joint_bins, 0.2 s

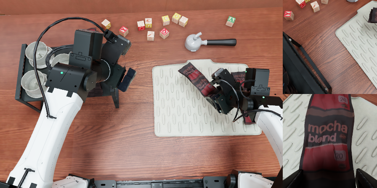R joints -5 79 43 -26 -26 -37, 313 -210 103, 46 39 -80, 61 -79 -3, 56. L joints -16 83 82 -52 12 16, 353 113 267, 50 -37 -79, -59 -81 0, 100. Camera 25 36 895, 35 2 -94, -3 -100 -3

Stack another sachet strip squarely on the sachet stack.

130 143 152 103 117 99 39 125 136 129 128 142 149 255
